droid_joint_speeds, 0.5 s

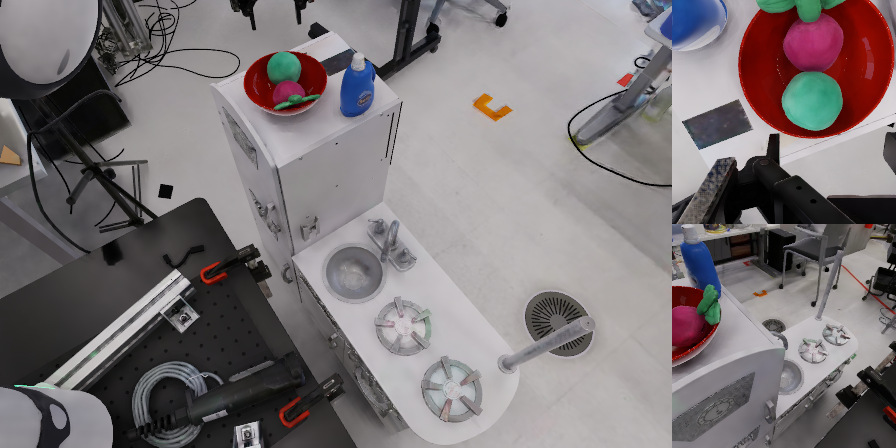R joints 20 38 21 -83 -14 119 -26, 574 427 527, 0 0 -100, -94 34 0, 75. Camera 308 -209 1034, 25 41 -88, 85 -52 0

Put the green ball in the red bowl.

done
